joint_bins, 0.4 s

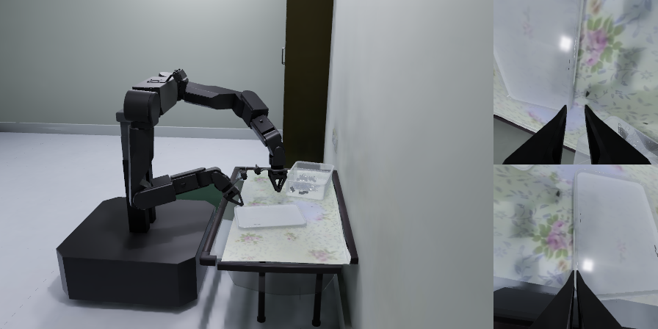R joints 5 0 27 -103 13 -12 62, 363 -61 25, 64 4 -77, 24 -96 15, 3. L joints 77 -4 -106 60 -27 -55 23, 517 -4 77, 5 -19 -98, -33 92 -19, 28. Camera 598 -1754 828, -12 93 -34, 99 12 0

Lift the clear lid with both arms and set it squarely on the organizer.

127 130 132 128 125 124 129 0 124 136 117 116 117 145 140 73
